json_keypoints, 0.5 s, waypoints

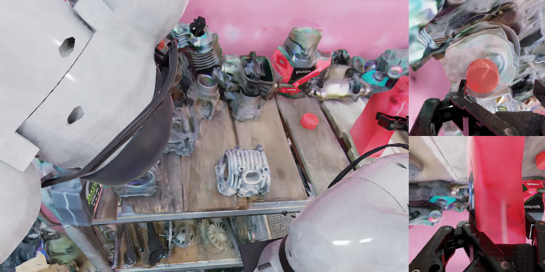R 307 -690 151, 83 -14 -54, 17 99 0, 60. L 555 -62 280, 4 4 -100, -92 39 -2, 88. Camera -107 -6 698, 59 -21 -78, -21 -97 10
{"right": {"points": [207.2, -673.7, 216.1, 299.9, -730.0, 150.9, 313.5, -650.9, 151.3]}, "left": {"points": [549.9, -67.1, 400.1, 505.6, -40.8, 279.1, 604.8, -83.1, 281.7]}}

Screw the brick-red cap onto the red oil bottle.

{"right": {"points": [205.8, -674.5, 226.6, 301.9, -713.5, 162.2, 309.4, -669.9, 162.3]}, "left": {"points": [589.9, -61.7, 399.3, 539.7, -41.5, 279.4, 640.2, -80.8, 279.2]}}
